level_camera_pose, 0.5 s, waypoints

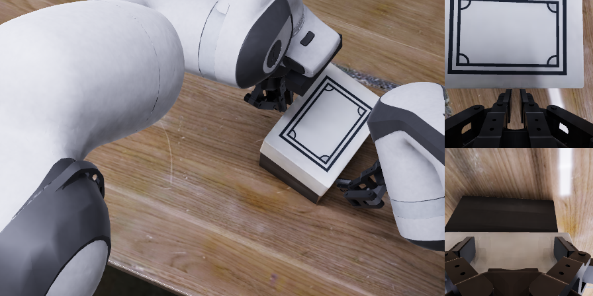R 203 935 405, -42 81 41, -61 8 -79, 85. L 89 897 491, 16 98 -6, -61 5 -79, 10. Camera 1046, 0 91 42, 100 0 0
R551734351458581541439508421085 L522724373516598494439505421010

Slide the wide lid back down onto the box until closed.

R548732360457582538440506420085 L527728377520597490438505421010
